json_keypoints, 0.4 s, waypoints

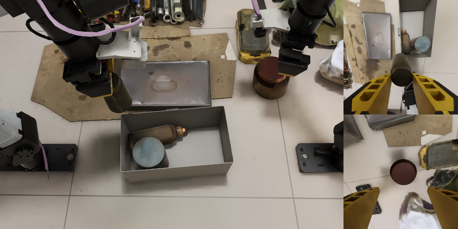R 205 -227 135, 0 13 -99, 98 -17 -2, 94. L 69 141 235, 1 -20 -98, -100 -8 1, 39. Camera -258 -6 707, 47 5 -88, 2 -100 -5
{"right": {"points": [204.7, -242.2, 254.3, 149.2, -217.2, 136.3, 261.2, -237.0, 134.3]}, "left": {"points": [68.4, 165.6, 352.4, 40.1, 139.2, 235.0, 98.6, 143.6, 234.6]}}

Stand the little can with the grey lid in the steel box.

{"right": {"points": [204.7, -242.2, 254.7, 149.1, -217.1, 136.6, 261.6, -237.0, 134.7]}, "left": {"points": [14.8, 34.5, 328.5, 6.5, 13.0, 210.3, 26.4, 15.1, 210.3]}}
